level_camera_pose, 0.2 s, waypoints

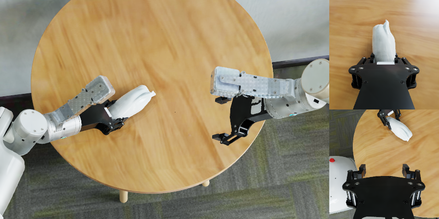R 113 875 300, -58 81 8, 12 -1 99, 69. L -113 1029 368, 60 69 41, 53 5 -85, 38. Camera 1056, 0 94 34, 100 0 0
R528719325442581508512499599069 L472757342560569541553505415038

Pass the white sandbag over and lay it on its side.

L472758342560570539554500416024
